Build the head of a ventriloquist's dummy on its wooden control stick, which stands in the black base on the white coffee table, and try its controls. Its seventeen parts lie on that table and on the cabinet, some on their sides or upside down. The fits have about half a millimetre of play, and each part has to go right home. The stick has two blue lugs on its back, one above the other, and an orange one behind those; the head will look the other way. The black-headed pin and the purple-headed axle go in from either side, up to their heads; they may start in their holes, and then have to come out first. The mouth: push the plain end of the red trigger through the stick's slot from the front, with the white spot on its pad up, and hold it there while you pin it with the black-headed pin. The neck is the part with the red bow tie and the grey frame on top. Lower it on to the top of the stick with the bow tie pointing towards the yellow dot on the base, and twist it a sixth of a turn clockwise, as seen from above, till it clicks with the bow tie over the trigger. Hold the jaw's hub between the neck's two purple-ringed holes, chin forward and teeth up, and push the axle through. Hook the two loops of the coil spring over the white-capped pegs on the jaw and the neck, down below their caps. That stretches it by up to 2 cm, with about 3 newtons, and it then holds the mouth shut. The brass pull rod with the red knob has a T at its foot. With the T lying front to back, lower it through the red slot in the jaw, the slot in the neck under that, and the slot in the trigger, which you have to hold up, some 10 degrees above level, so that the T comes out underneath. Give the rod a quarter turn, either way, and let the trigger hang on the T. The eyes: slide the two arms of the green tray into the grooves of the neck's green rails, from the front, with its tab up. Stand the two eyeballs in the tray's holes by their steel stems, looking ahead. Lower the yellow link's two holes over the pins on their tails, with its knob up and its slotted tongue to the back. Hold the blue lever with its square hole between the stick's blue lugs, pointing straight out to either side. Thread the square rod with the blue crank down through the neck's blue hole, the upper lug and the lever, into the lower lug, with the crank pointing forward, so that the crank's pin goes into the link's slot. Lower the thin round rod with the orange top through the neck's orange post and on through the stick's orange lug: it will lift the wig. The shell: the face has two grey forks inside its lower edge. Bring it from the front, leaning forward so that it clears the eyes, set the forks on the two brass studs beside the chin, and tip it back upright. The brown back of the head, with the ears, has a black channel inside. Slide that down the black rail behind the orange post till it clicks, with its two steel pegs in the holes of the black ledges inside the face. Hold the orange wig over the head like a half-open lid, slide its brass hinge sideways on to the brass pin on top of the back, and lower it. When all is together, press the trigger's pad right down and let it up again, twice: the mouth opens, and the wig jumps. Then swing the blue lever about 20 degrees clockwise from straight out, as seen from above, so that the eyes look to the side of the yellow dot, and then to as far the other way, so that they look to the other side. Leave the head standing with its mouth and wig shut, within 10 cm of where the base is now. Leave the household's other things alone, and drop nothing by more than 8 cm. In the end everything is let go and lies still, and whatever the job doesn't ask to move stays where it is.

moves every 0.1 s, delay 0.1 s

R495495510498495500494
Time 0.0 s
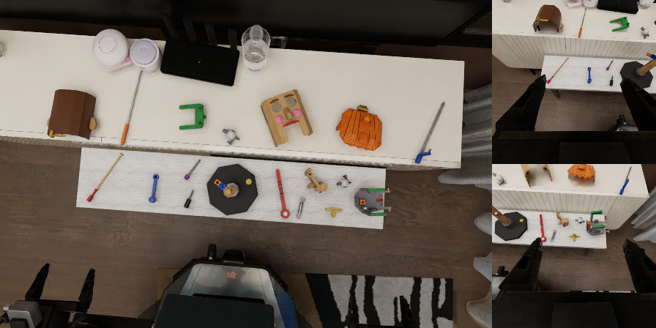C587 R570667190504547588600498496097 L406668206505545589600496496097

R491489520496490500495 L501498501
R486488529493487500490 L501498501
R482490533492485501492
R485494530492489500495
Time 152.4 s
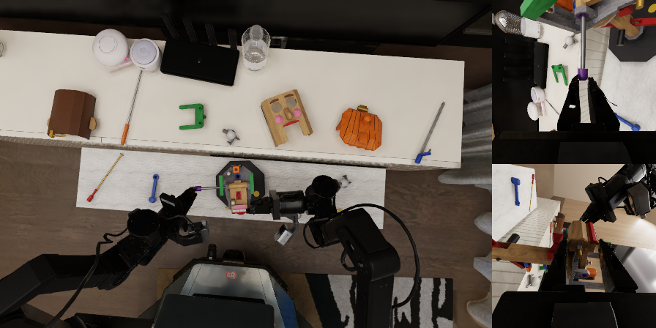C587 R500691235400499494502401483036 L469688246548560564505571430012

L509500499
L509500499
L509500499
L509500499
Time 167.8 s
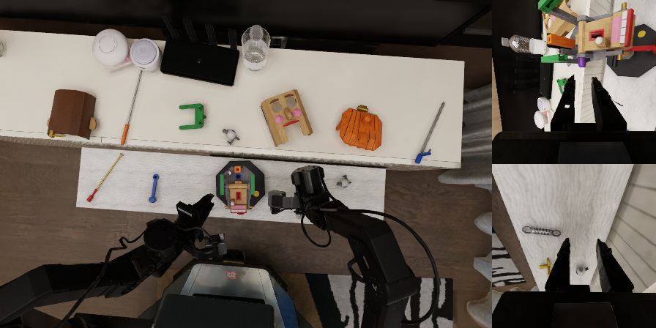C587 R539728243493598518505482598030 L480682242552559562502572431021

R498501499504519504500
R498502497504518504500
R499504496503518504500
R499505495503518505500
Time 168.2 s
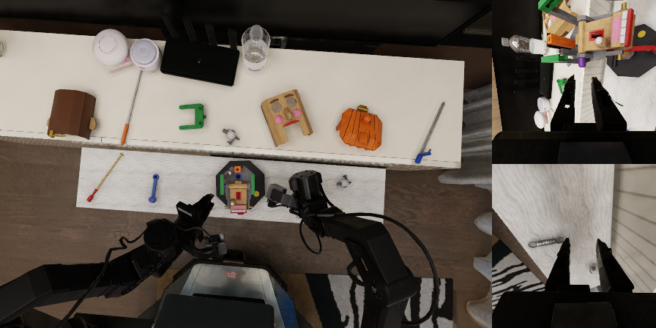C587 R538728244494596526532477592030 L480682242552559562502572431021

R500505495503518505500
R501506493503518504500
R500507492503519504500
R500509491502518505500
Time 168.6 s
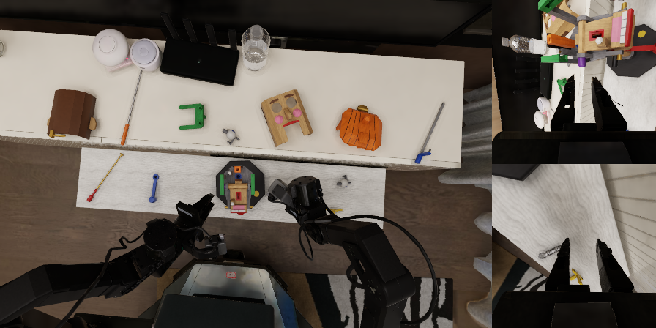C587 R538729243497594535561474575030 L480682242552559562502572431021

R500510490502518505500
R502512489502518505500
R501513486501518505500
R502515484501518505500
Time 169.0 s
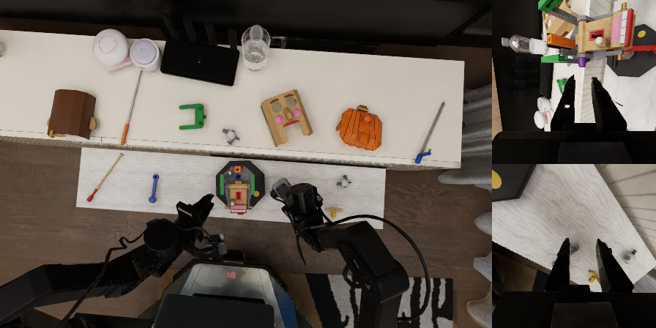C587 R539732240499592539581477555030 L480682242552559562502572431021

R502516483501518505500
R503516482501518505500
R504515481501518505500
R504513481501518505500
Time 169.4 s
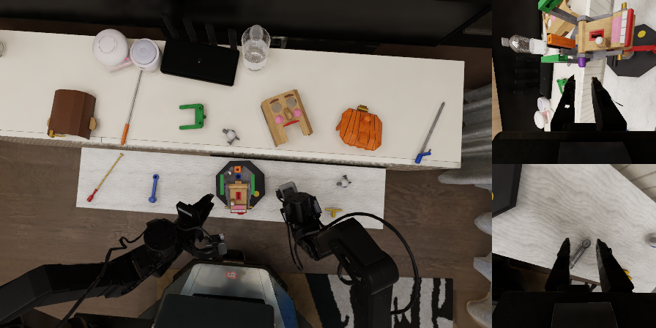C587 R539736236503591542593482533030 L480682242552559562502572431021

R504512481501518505500
R504510480501517506500
R504509479501517506500
R505506479501517505500
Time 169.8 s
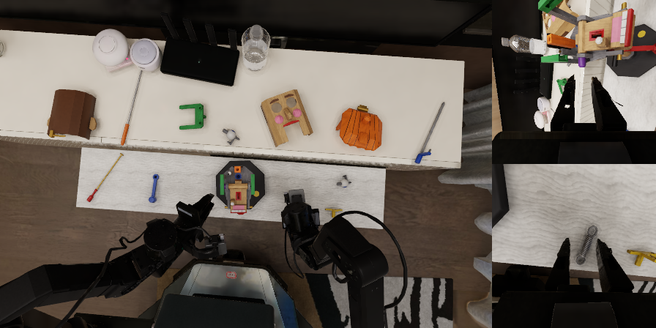C587 R540739231506589545599490506030 L480682242552559562502572431021

R504504480501515504500
R503503485501510503500
R503497484501509504500
R503490482502512504500
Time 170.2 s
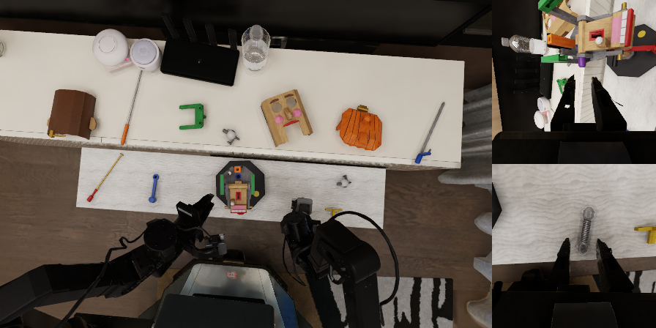C587 R542739225510588546599497484030 L480682242552559562502572431021

R502492486501507502500
R499496494
hold
hold
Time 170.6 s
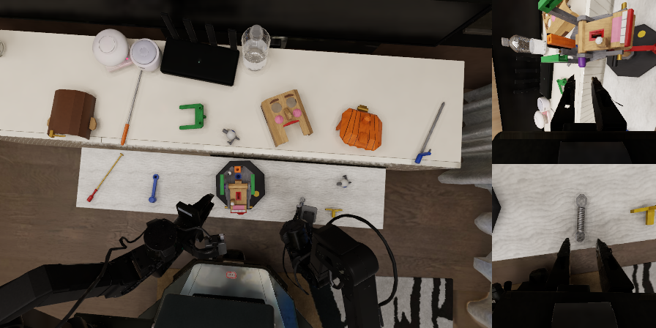C587 R542737221512588546597499478030 L480682242552559562502572431021

hold
R501508504
R501515508
R502517508
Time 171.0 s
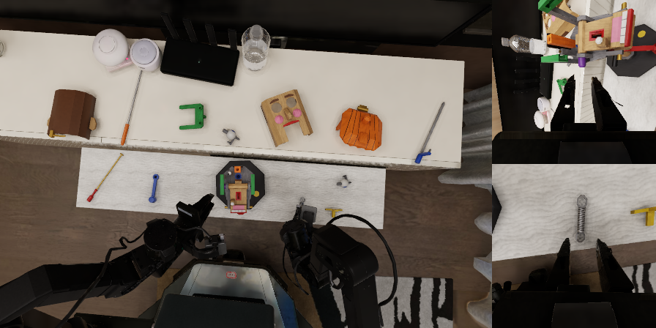C587 R542738222511588547598499478030 L480682242552559562502572431021

R503517506
R503515505
R502513504
R502510502
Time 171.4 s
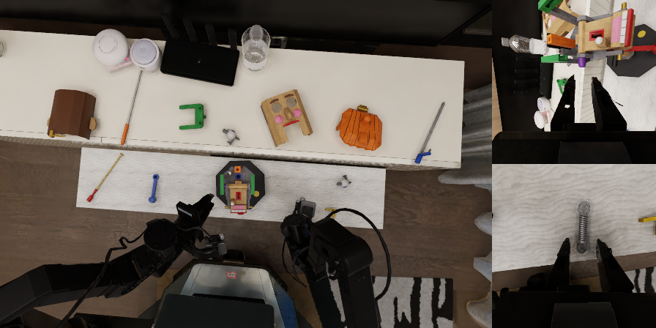C587 R543743225511588547598499478030 L480682242552559562502572431021

R501508502
R501508503
R501509504
R502510504
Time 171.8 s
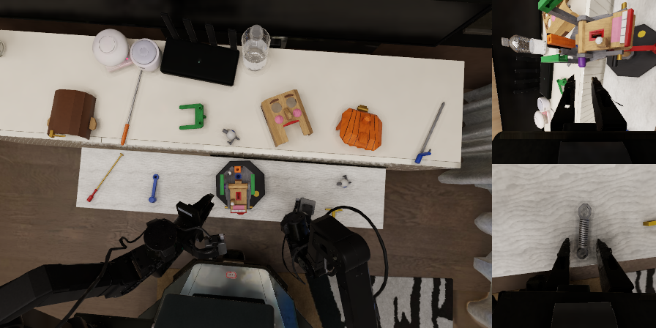C587 R543745226511588547598499478030 L480682242552559562502572431021

R502508502
R502505501499501499470
R501503500499501500470
R500502501500500500483
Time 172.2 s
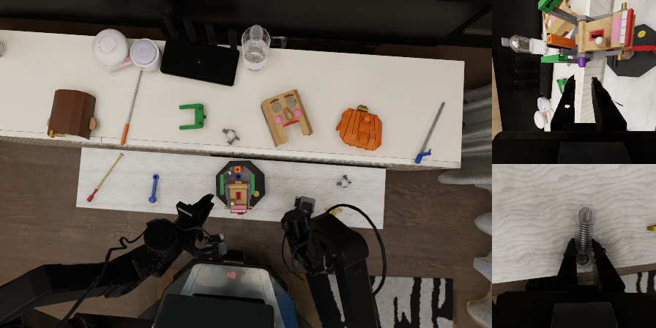C587 R543747227512588547598499478013 L480682242552559562502572431021

R500502500500500500491
R501502500500500500491
R501502499499500500491
R501502499
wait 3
R500488500 L498505502497502497500
R499474499 L496510505493504495500
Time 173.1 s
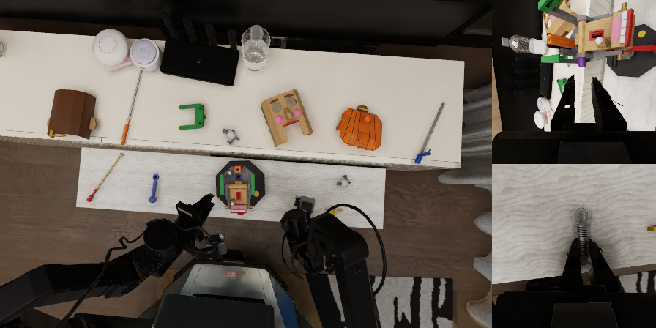C587 R543747227512588546598499478010 L481682241553558562502572430021

R492463502501498501491 L490517508490505495500
R485457508503496502491 L488520509488505494500
R486466508503497502491 L490515509492503495500
R482468508502496502491 L490511507493502496500
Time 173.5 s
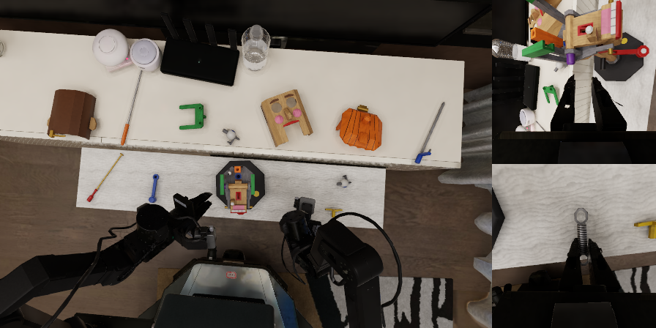C587 R541737227510589545598498480010 L478688242562561548501561421021

R477468506501494501491 L491511504491503494500
R472464507501492502491 L488511506491502494500
R471461507503492503491 L486510506491501494500
R473461505503492502491 L486508504490502493500
